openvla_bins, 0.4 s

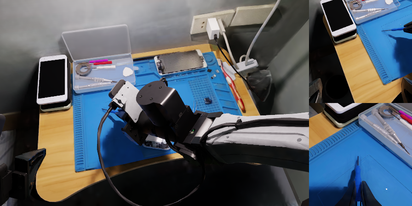R -83 27 539, -72 -12 68, 50 -77 39, 8. L -248 81 383, 13 -30 95, 98 21 -7, 95. Camera 548, 3 -44 -90

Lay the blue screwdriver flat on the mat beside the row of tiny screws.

131 134 135 129 127 129 13 128 128 128 128 128 128 246
